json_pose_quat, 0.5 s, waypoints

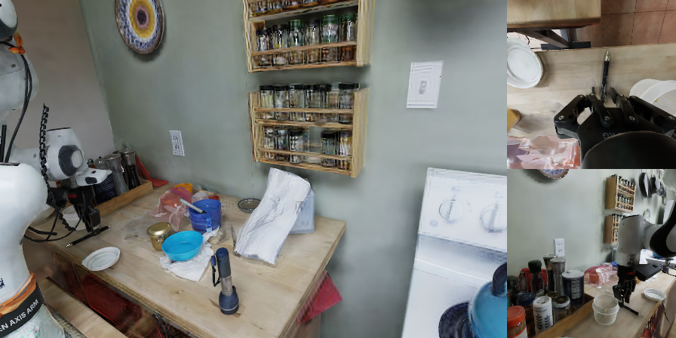R 307 305 21, 1 -1 -100, 8 100 -1, 40. Camera -68 -632 508, 77 54 -35, 55 -83 -8
{"arm": {"position": [0.307, 0.305, 0.021], "rotation": [0.007, 0.040, 0.999, -0.003], "gripper": 0.040}}

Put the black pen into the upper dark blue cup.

{"arm": {"position": [0.308, 0.311, 0.017], "rotation": [0.002, 0.044, 0.999, 0.002]}}
